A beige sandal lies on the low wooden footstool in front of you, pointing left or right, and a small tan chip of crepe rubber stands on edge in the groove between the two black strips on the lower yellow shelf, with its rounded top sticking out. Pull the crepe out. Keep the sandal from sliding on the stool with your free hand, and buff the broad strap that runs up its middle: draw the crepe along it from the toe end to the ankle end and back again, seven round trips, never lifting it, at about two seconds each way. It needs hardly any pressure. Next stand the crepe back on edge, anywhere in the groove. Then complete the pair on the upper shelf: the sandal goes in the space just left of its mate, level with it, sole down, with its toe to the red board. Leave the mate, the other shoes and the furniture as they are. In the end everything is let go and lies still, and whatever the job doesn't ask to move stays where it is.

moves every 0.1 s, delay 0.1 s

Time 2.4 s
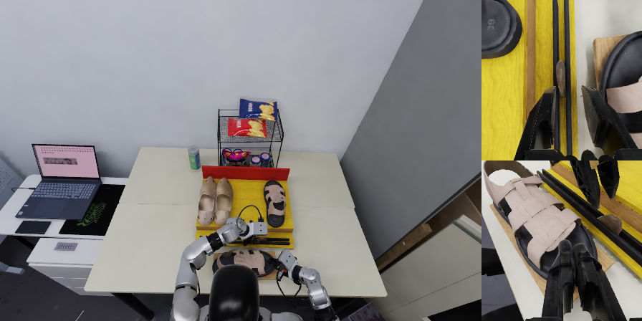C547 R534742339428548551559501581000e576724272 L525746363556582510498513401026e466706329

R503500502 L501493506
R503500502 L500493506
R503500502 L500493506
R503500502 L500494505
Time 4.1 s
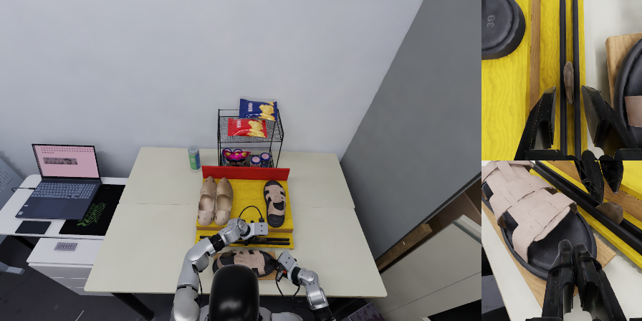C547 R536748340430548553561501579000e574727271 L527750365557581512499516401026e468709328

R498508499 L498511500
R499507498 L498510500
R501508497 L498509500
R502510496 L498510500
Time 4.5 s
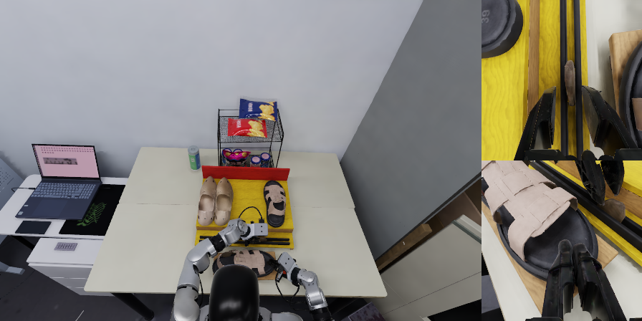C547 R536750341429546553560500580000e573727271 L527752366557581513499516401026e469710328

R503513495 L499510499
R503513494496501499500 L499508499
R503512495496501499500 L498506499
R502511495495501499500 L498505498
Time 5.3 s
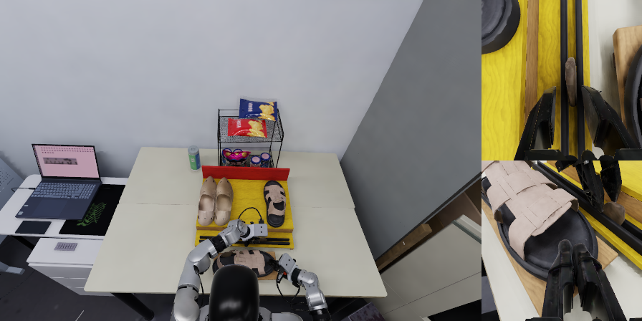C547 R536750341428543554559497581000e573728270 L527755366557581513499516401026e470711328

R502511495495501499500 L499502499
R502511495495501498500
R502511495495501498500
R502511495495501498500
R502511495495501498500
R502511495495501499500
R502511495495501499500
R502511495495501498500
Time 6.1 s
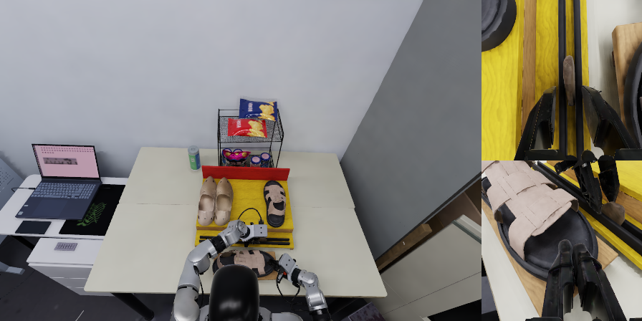C547 R536750341428543554559497581000e573728270 L527755366557581512499516401026e469711328

R502511495495501498500
R502511495495501498500 L500500500500499500474
R502511495495501498500 L500500501500499500474
R502511495495501499500 L499499506502498500488
R502511495495501499500 L499500502
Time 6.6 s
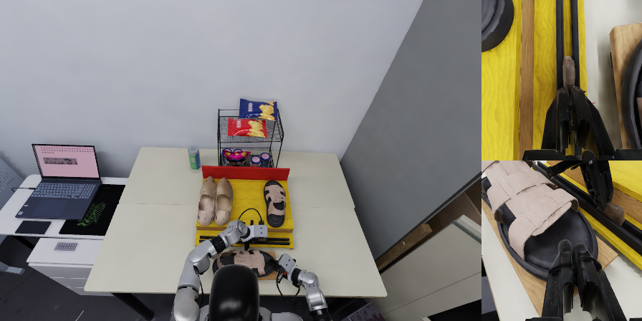C547 R536750341428543554559497581000e573728270 L527755365557581512498515401003e469712328

R502511495495501498500
R502511495495501498500
R502511495494501498500 L500481497
R502511495494501498500 L499463493500500499498
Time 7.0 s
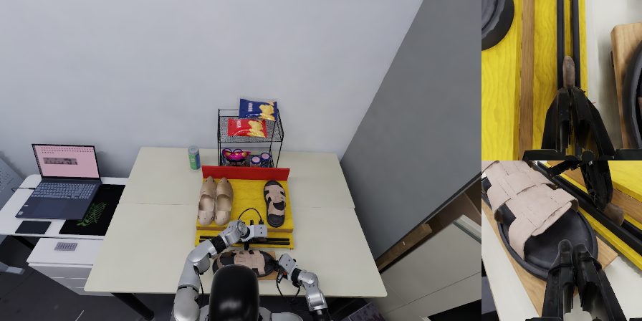C547 R536750341428543554559497581000e573728270 L527755366556582512499515401003e469711328

R503511495494501499500 L499444484499499494498
R503512495494501499500 L499435476497500489498
R503512495494501499500 L497438461493501482498
R502511495495501499500 L495442453492501477498
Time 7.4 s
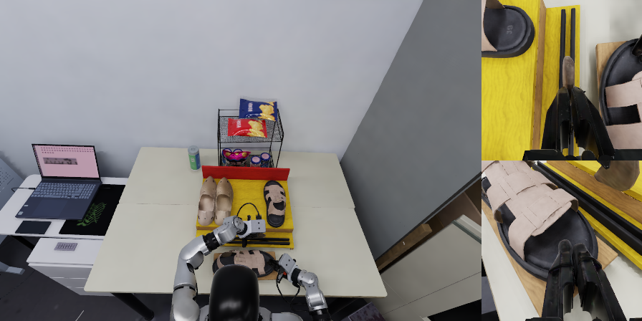C547 R536750341428543554559497581000e573728270 L524738362561578513503515401003e462707329

R502510495495501499500 L493462446492500475498
R502510495495501499500 L492479443492500475498
R501510495495501499500 L494499455496501482498
R502511495495501499500 L497510470500501490498
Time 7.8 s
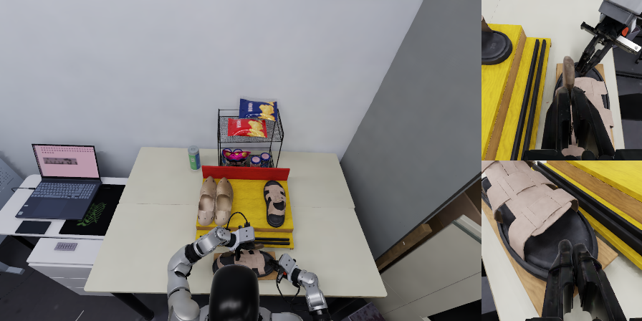C547 R536750341428543554559497581000e573728270 L520729344579561506508500400003e452716324

R502511495495501498500 L500508485502502496498
R502511495495501498500 L502501493501502497498
R502511495495501499500 L502497497
R502511495495501499500 L502499497
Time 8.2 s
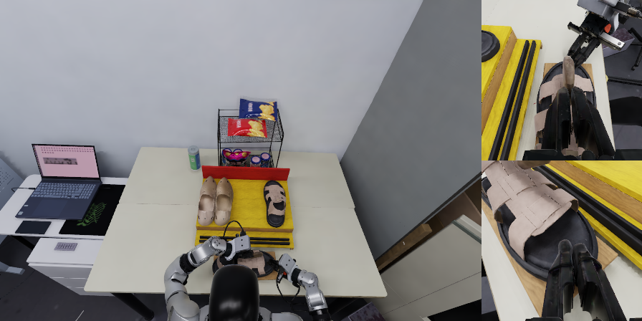C547 R536750341428543554559497581000e573728270 L519732339582557506507501400003e449722319

R502511495495501498500 L502499497
R502511495495501498500 L502499497
R502511495494501498500 L501499497
R503511495494501498500 L501500498
R503511495494501498500
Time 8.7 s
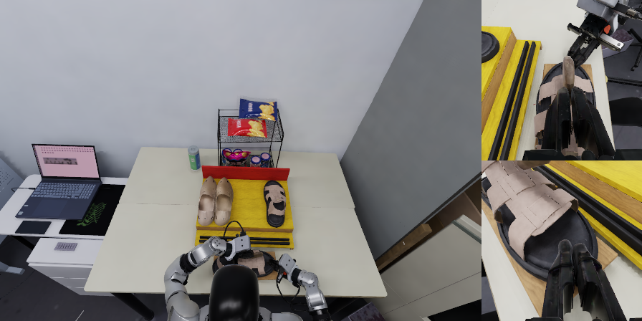C547 R536750341428543554559497581000e573728270 L519732339583556506507500400003e449722319

R503512495494501499500
R503512495494501499500
R502511495494501498500
R502510495495501498500
R502511495495501499500 L500504500500500500507
R503512495494501499500 L501508499
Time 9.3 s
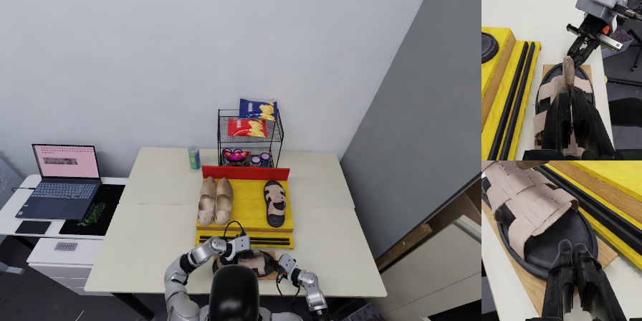C547 R536750341428543554559497581000e573728270 L519732339583556506507500400003e449722319

R502511495495501499500 L501511499
R502511494495501499500 L501513501
R502511495495500498500 L503513502
R502511495495501498500 L504513503501500501500
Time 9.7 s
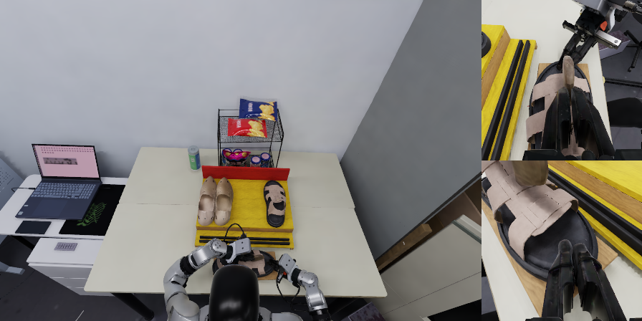C547 R536750341428543554559497581000e573728270 L520735338583555504505499400003e449725317

R502511495494501498500 L507512503
R502511495494501498500 L509511503501500500500
R503511495494501498500 L506508502
R503512495494501499500 L505508502
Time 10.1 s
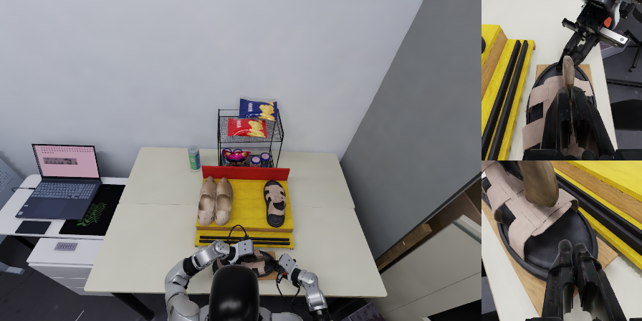C547 R536750341428543554559497581000e573728270 L523737338584554503504499400003e450726317

R502512495494501499500 L506507502
R502511495495501499500 L507508503500499501500
R502511494495501498500 L504508503
R502511494495501499500 L503507503
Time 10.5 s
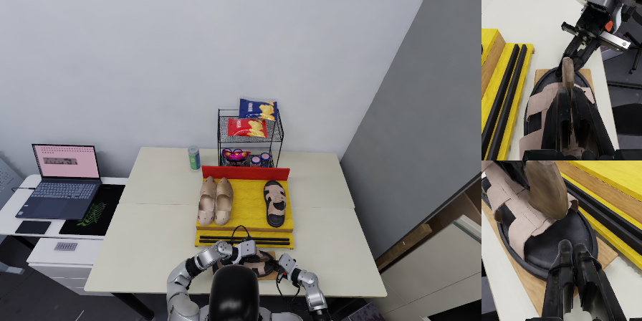C547 R536750341428543554559497581000e573728270 L526738338585553503504500400003e451727317

R502511495495501499500 L504507503500498502500
R502511495495501498500 L505508503
R502511495494501498500 L501507503
R502511495494501498500 L499507503
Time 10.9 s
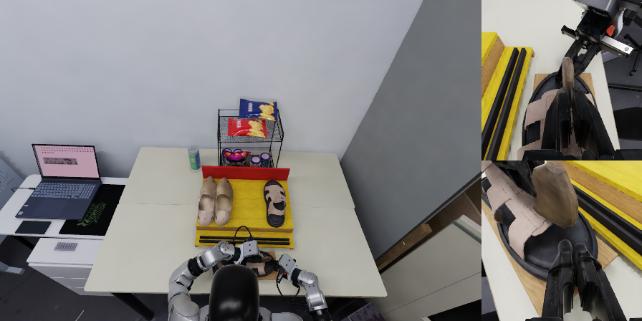C547 R536750341428543554559497581000e573728270 L528738338586551503504500400003e453727317

R503511495494501498500 L497507503
R503512495494501499500 L497507503
R502512495494501499500 L497507503
R502511495495501499500 L497507503
R502511494495500499500 L497506503
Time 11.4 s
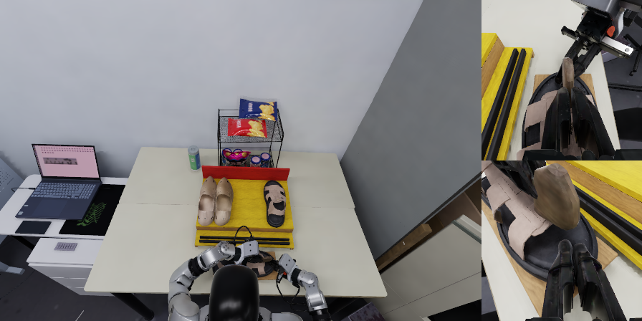C547 R536750341428543554559497581000e573728270 L528739338586551503503500400003e453727317

R502511494495500498500 L497506502
R502510495495500498500 L497505502
R502511495495501498500 L497505502
R503512495494501498500 L497505502
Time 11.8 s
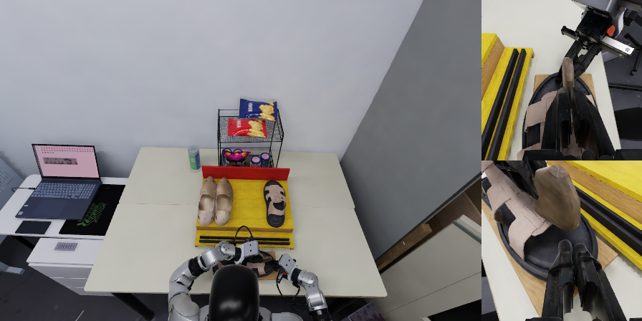C547 R536750341428543554559497581000e573728270 L528739338586552503503501400003e453727317

R503511495494501498500 L497505502
R503512495494501498500 L497505502
R503512495494501498500 L497505502
R503512495494501498500 L497505502
R503512495494501498500 L497505502
R502512495494501498500 L497505502
R503512495494501498500 L493504502499498502490
R503511495494501498500 L490502501
R503511495494501498500 L485502501499499503498
R503511495494501498500 L482501501498499503498
R503512495494501498500 L481501500498499503498
R503512495494501498500 L480501499498498503498
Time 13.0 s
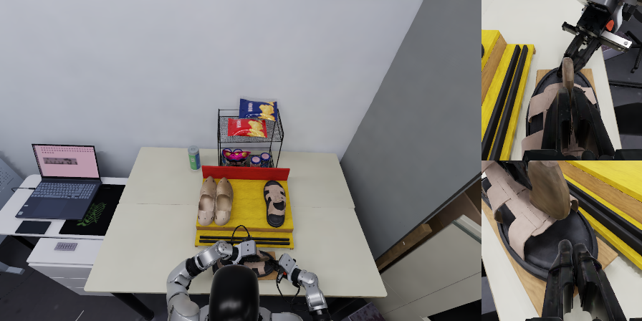C547 R536750341428543554559497581000e573728270 L525738338585553504504501400003e451726317

R503512495494501498500 L479500498498499504498
R503511495494501498500 L479499496498500504498
R503511495494501498500 L478499496498500505498
R503512495494501499500 L477499496497499506498
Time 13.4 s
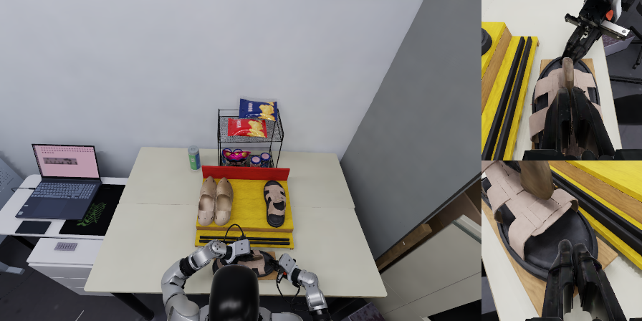C547 R536750341428543554559497581000e573728270 L519737339583556505505503400003e446724316

R503512495495501499500 L477499496497499509498
R502511495495501498500 L476498496496499511498
R501510495495501498500 L477498496496500509498
R502511495495501498500 L479498495496500505498
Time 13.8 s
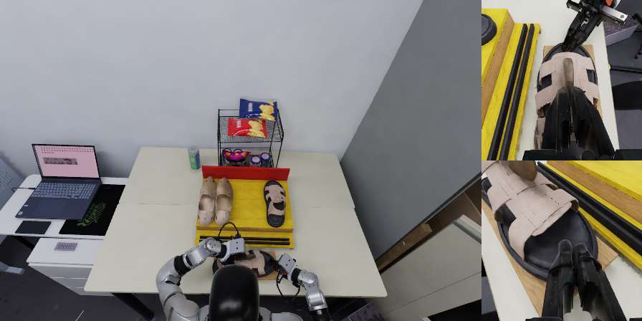C547 R536750341428543554559497581000e573728270 L512736339578562506505504400003e443721317

R503511495494501498500 L482497495497500502498
R503511495495501498500 L483497496
R503512495494501498500 L484498496
R503511495495501498500 L485500497498500500498
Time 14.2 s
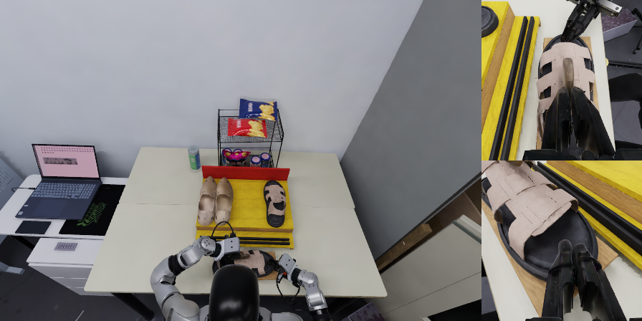C547 R536750341428543554559497581000e573728270 L506734338576565506505503400003e439718316

R503511495495501498500 L493502497
R503512495494501498500 L502503498
R503511495495501498500 L509505498498500501498
R503511495495501498500 L513506498
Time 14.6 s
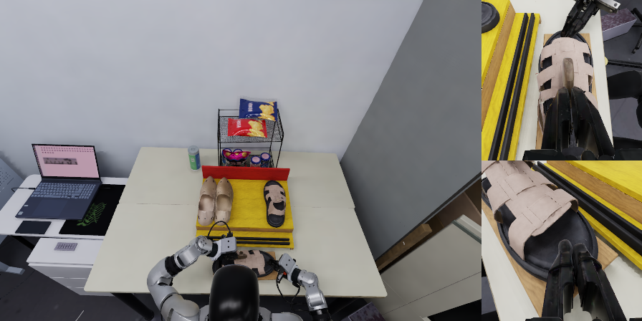C547 R536750341428543554559497581000e573728270 L504733338576565506505502400003e438717315

R502510495495501498500 L515508498
R502511495495501499500 L515509498497500500498
R502510495495501499500 L515509499498500496498
R502510495495501499500 L516508500499500493498
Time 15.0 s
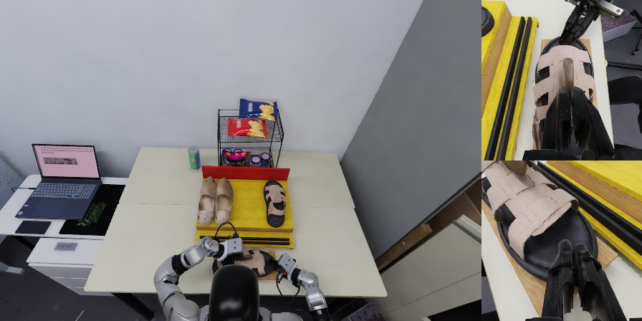C547 R536750341428543554559497581000e573728270 L510735338576564505505501400003e442720317

R502510495495501499500 L518507500500500492498
R502510495495501499500 L519507501500500494498
R502510495495501499500 L519508500499500496498e509507501
R502510495495501499500 L517508500499500497498
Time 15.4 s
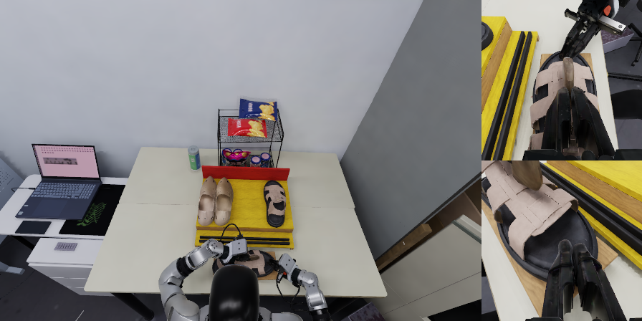C547 R536750341428543554559497581000e573728270 L517737339582557505505502400003e445724316

R502510495495501499500 L517507499498500497498
R502510495495501499500 L517507498498501498498
R502510495495501499500 L515505497
R502510495495501499500 L514505498499501499498
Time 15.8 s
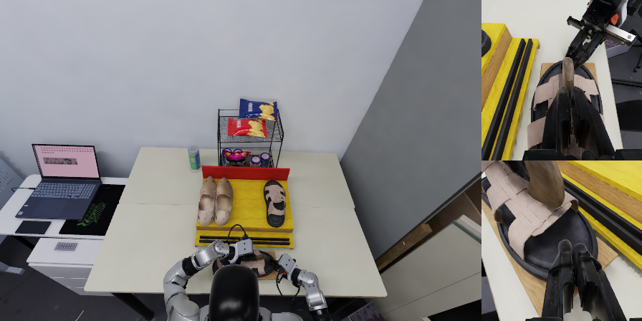C547 R536750341428543554559497581000e573728270 L523738339584554506506501400003e449726317

R502510495495501499500 L513505498
R502510495495501499500 L512505499
R502510495495501499500 L502505497
R502510495495501499500 L495504497
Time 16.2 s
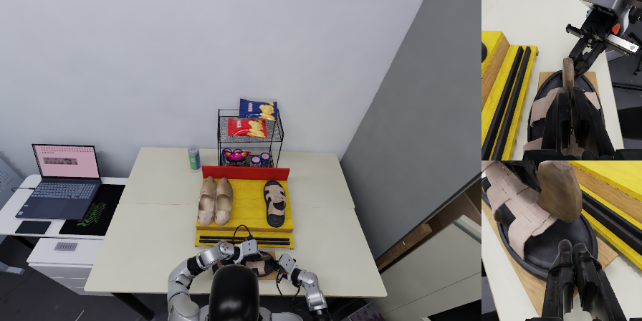C547 R536750341428543554559497581000e573728270 L527738339585552506506502400003e452726317

R502510495495501499500 L489503496
R502510495495501499500 L485502496498500502498
R502510495495501499500 L482501496497500503498
R502510495495501499500 L481501497497500503498
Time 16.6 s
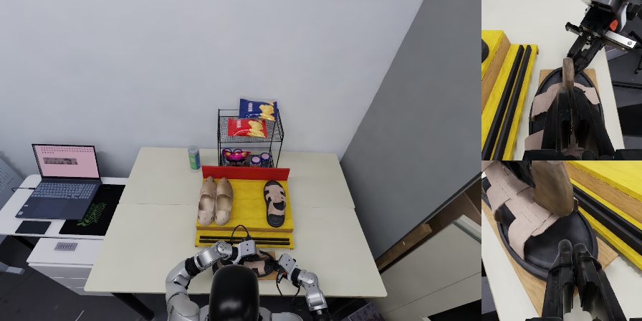C547 R536750341428543554559497581000e573728270 L525738339585553506505503400003e450726317

R502510495495501499500 L480500496497500504498
R502510495495501499500 L480499496498500504498
R502510495495501499500 L478498496497500505498
R502510495495501499500 L477499496497500506498
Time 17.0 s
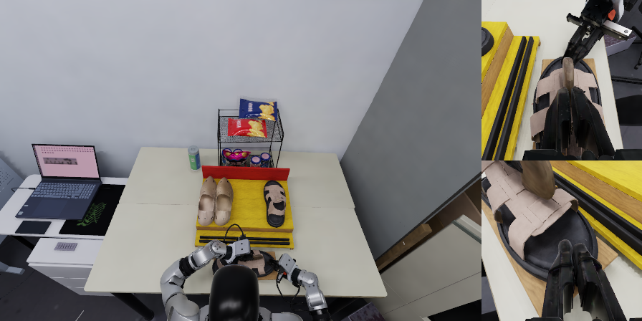C547 R536750341428543554559497581000e573728270 L519737339583556507506503400003e446724316

R502510495495501499500 L477499495496500509498
R502510495495501499500 L477498495496500511498
R502510495495501499500 L478498495496500509498
R502510495495501499500 L480497494497500505498
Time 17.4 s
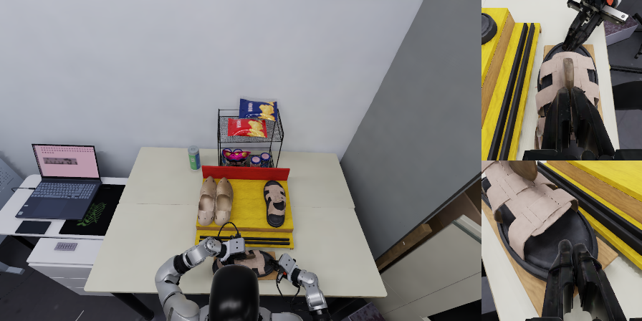C547 R536750341428543554559497581000e573728270 L511736339577563506506503400003e442719317

R502510495495501499500 L482497494497500502498
R502510495495501499500 L483497495
R502510495495501499500 L484498496498500500498
R502510495495501499500 L485499497
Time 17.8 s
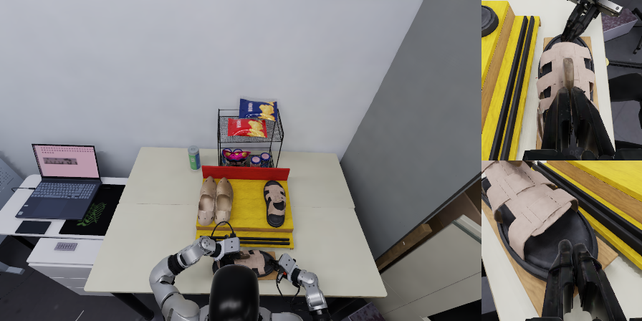C547 R536750341428543554559497581000e573728270 L506734338576565506505503400003e438717316

R502510495495501499500 L493502498
R502510495495501499500 L502503498
R502510495495501499500 L509505498
R502510495495501499500 L513506497
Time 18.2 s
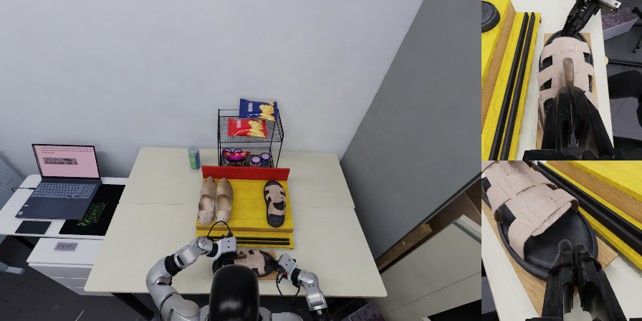C547 R536750341428543554559497581000e573728270 L504734339575565506506502400003e437716315

R502510495495501499500 L515507497
R502510495495501499500 L515509497497501500498
R502510495495501499500 L515509499498500496498
R502510495495501499500 L517508500499500493498
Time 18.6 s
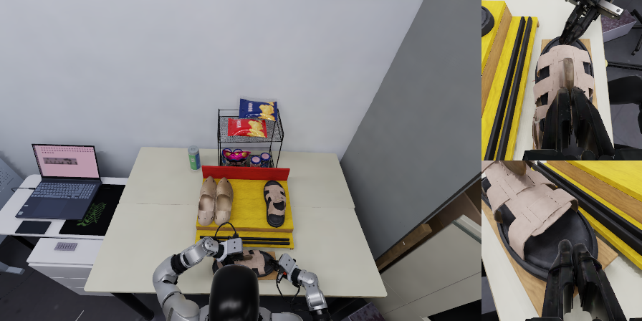C547 R536750341428543554559497581000e573728270 L510735338576564505505501400003e441719317

R502510495495501499500 L518507501500500493498
R502510495495501499500 L518507501500500494498
R502510495495501499500 L519508500499500495498
R502510495495501499500 L518508500499500496498
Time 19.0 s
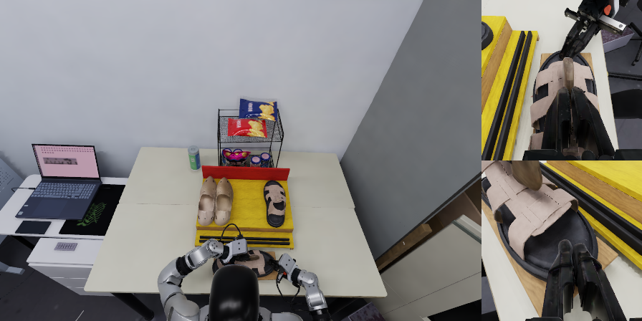C547 R536750341428543554559497581000e573728270 L516737338581558505505502400003e444723316

R502510495495501499500 L517507500
R502510495495501499500 L516506500499500499498
R502510495495501499500 L514505499499501499498
R502510495495501499500 L513504499
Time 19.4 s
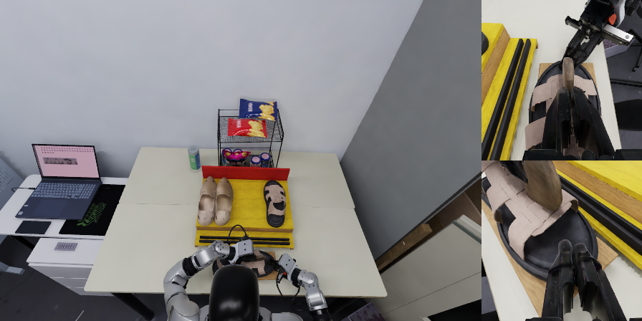C547 R536750341428543554559497581000e573728270 L523738339584554505506501400003e449726317

R502510495495501499500 L512504500499500499498
R502510495495501499500 L512505500
R502510495495501499500 L506505499
R502510495495501499500 L502505498
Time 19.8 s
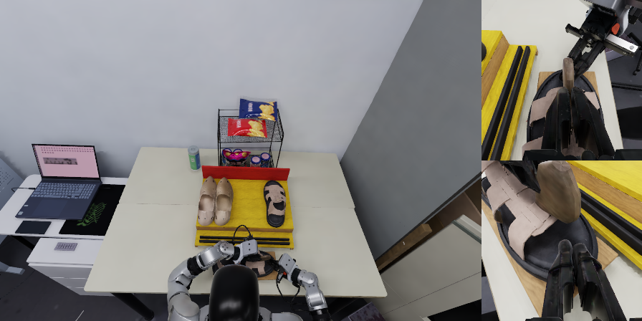C547 R536750341428543554559497581000e573728270 L527738339585552506506501400003e452726317

R502510495495501499500 L500504498
R502510495495501499500 L500504498
R502510495495501499500 L499504498
R502510495495501499500 L499504498
R502510495495501499500 L499504498
R502510495495501499500 L499504498
R502510495495501499500 L499504498
R502510495495501499500 L499504498
R502510495495501499500 L499504498
R502510495495500499500 L499503498
R502510495495501499500 L499503498
R501509495495501499500 L496503497
R501509495496501499500 L492502497
R502510495495501499500 L488502497
R502510495495501499500 L484501497498500502498
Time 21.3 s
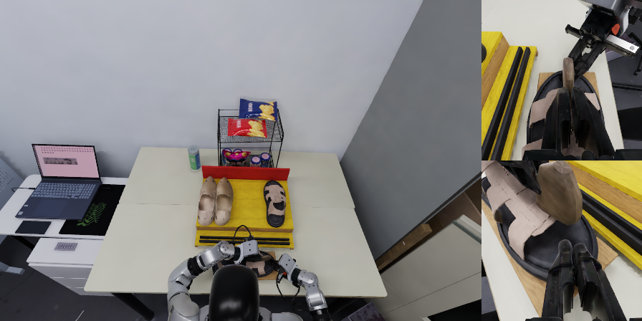C547 R536750341428543554559497581000e573728270 L527738339585552506505502400003e452726317

R502510495495501499500 L482500498498500503498
R502510495495501499500 L480500498498500503498
R502510495495501499500 L479499498498500504498
R502510495495501499500 L479498498498499504498
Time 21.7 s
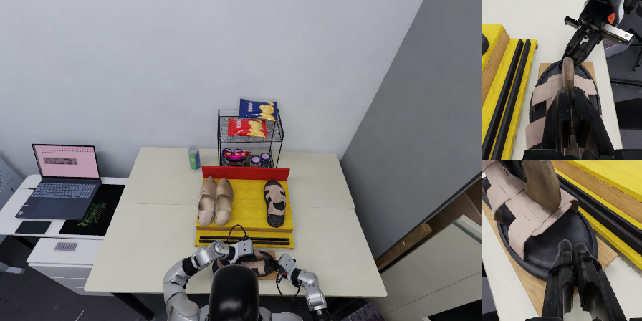C547 R536750341428543554559497581000e573728270 L522738339584555505505502400003e448725316

R502510495495501499500 L478498498498499505498
R502510495495501499500 L477498498498499506498
R502510495495501499500 L476498497498499509498
R502510495495501499500 L476497497497499510498
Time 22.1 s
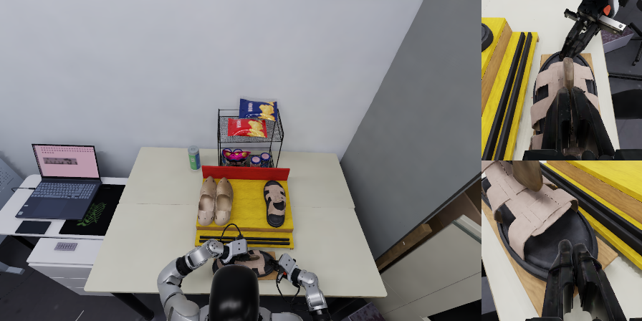C547 R536750341428543554559497581000e573728270 L515736338581558505504502400003e444722316

R502510495495501499500 L477497497497499509498
R502510495495501499500 L479497497497499505498
R502510495495501499500 L482496497
R502510495495501499500 L482496498
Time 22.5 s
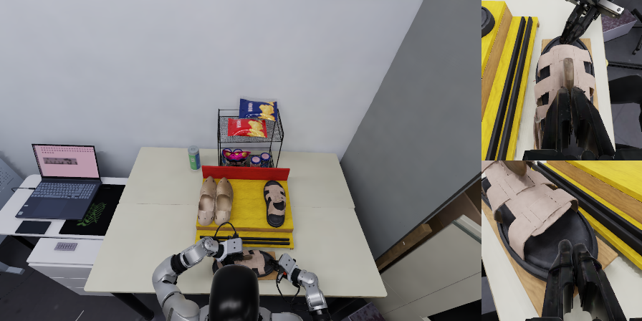C547 R536750341428543554559497581000e573728270 L509735338576565505505502400003e440718316

R502511495495501499500 L484497498
R502510495495501499500 L485498498499499500498
R502510495495501499500 L493501499
R502510495495501499500 L501502500
